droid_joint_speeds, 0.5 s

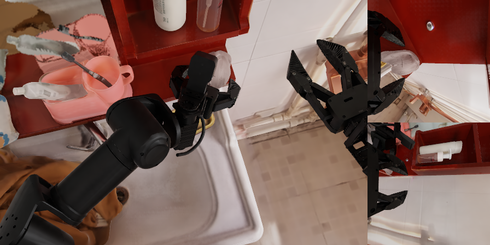R joints 16 -34 -35 -152 -65 51 -15, 468 -290 229, 97 18 -14, 18 -98 0, 52. L joints -56 12 -63 -89 74 44 40, 563 -153 6, 66 -46 -60, -57 -82 0, 95. Camera 166 17 902, 30 -8 -95, -24 -97 0

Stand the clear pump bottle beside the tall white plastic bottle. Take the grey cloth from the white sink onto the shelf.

[0.00, 0.00, 0.00, 0.00, 0.00, 0.00, 0.00, 0.45, 0.05, 0.22, 0.16, -0.51, 0.36, 0.19, 0.38, 0.00]
